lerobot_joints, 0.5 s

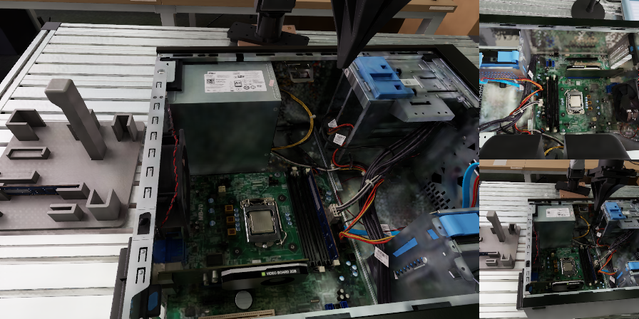R joints 23 103 106 -60 5 -2, 391 150 234, 54 14 -83, 38 -92 9, 0. Camera 669 120 388, -59 -15 -79, -31 95 5
{"j1.pos": 23.2, "j2.pos": 102.8, "j3.pos": 106.1, "j4.pos": -59.5, "j5.pos": 4.8, "j6.pos": -2.3, "grip.pos": 0}

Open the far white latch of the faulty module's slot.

{"j1.pos": 23.7, "j2.pos": 106.2, "j3.pos": 91.4, "j4.pos": -49.8, "j5.pos": 6.6, "j6.pos": -3.3, "grip.pos": 0}
